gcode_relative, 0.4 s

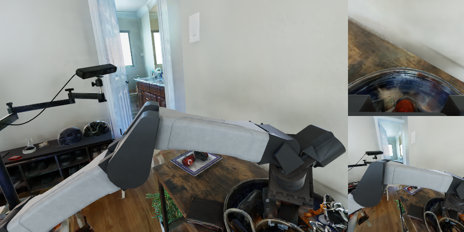R 591 -171 36, 64 26 -72, 49 -87 11, 34. Camera 194 -357 410, 41 86 -31, 89 -45 -8

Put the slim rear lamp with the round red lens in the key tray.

G91 G1 X13.7 Y7.0 Z15.6 A-0.4 B-1.9 C0.1 S0.0
